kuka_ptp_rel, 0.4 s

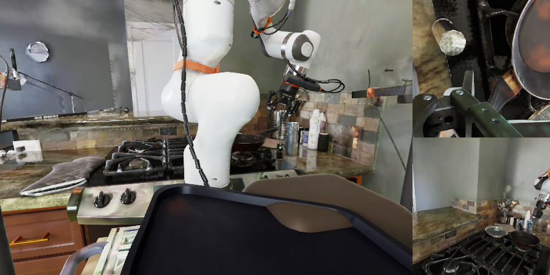R joints -54 4 0 -116 19 110 -53, 364 -376 187, 12 31 -94, 15 93 33, 69. Camera -488 90 295, 96 -18 -20, -18 -98 -2

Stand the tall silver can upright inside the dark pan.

PTP_REL {A1 0.62, A2 3.73, A3 0.10, A4 3.46, A5 -4.03, A6 7.16, A7 -2.18}
GRIP(88.4)
